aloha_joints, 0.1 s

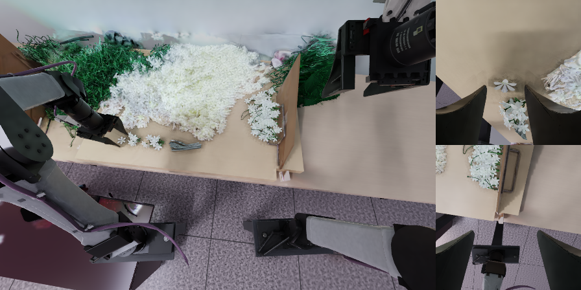R joints -10 86 111 -87 -6 -11, 279 -271 319, 48 1 -88, 3 -100 0, 87. L joints 24 120 83 -56 0 -48, 330 353 18, -3 -1 -100, 96 -29 -3, 52. Camera 52 2 564, 41 -3 -91, -3 -100 2
[0.427, 2.090, 1.455, -0.971, 0.001, -0.841, 0.60, -0.183, 1.499, 1.932, -1.515, -0.097, -0.184, 1.00]

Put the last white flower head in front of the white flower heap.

[0.431, 2.056, 1.508, -1.064, 0.001, -0.837, 0.60, -0.183, 1.499, 1.932, -1.515, -0.097, -0.184, 1.00]
